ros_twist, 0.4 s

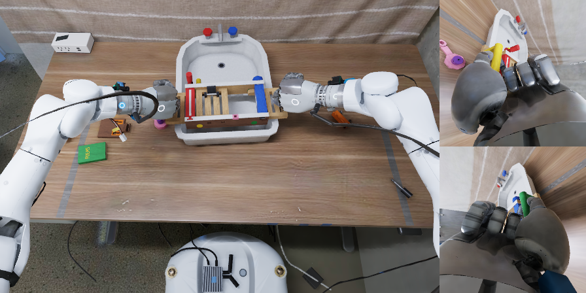R 698 -187 160, 88 2 -47, 3 -100 1, 16, tips -46 -149 231, -44 -172 231, -20 -142 134, 1 -143 131, 21 -149 123. L 685 176 153, 89 5 -46, 5 -100 -2, 13, tips -62 154 216, -62 176 218, -32 149 122, -11 150 120, 9 156 112. Camera 158 9 845, 46 1 -89, -1 -100 -1

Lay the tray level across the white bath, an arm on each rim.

right_twist: {linear: {x: 0.001, y: -0.002, z: -0.020}, angular: {x: -0.01, y: -0.01, z: 0.01}}
right_gripper: {position: 0.000}
right_thumb: {thumb_x: 0.000, thumb_y: 0.000, thumb_z: 0.000}
right_index: {index_x: 0.000, index_y: 0.000, index_z: 0.000}
right_middle: {middle_x: 0.000, middle_y: 0.000, middle_z: 0.000}
right_ring: {ring_x: 0.000, ring_y: 0.000, ring_z: 0.000}
right_little: {little_x: 0.000, little_y: 0.000, little_z: 0.000}
left_twist: {linear: {x: 0.001, y: 0.000, z: -0.016}, angular: {x: 0.00, y: 0.00, z: 0.00}}
left_gripper: {position: 0.000}
left_thumb: {thumb_x: 0.000, thumb_y: 0.000, thumb_z: 0.000}
left_index: {index_x: 0.000, index_y: 0.000, index_z: 0.000}
left_middle: {middle_x: 0.000, middle_y: 0.000, middle_z: 0.000}
left_ring: {ring_x: 0.000, ring_y: 0.000, ring_z: 0.000}
left_little: {little_x: 0.000, little_y: 0.000, little_z: 0.000}
